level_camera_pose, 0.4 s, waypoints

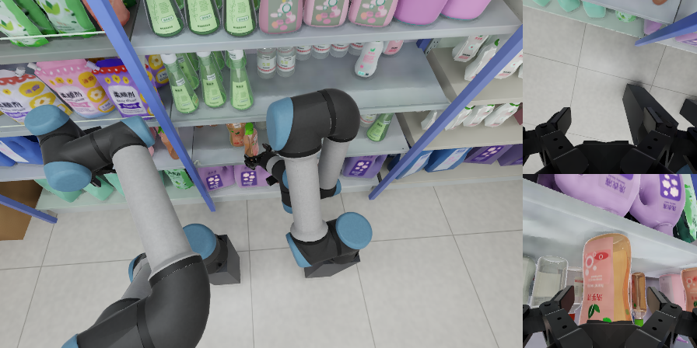R -47 938 588, -51 49 71, -82 -2 -57, 85. L -477 728 356, 0 100 -2, 95 1 31, 85. Camera 1029, -2 89 45, 100 2 0
R488735397449549571418498443085 L381682339500600498595501531085

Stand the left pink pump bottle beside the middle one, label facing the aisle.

R492735402418537543453498412085
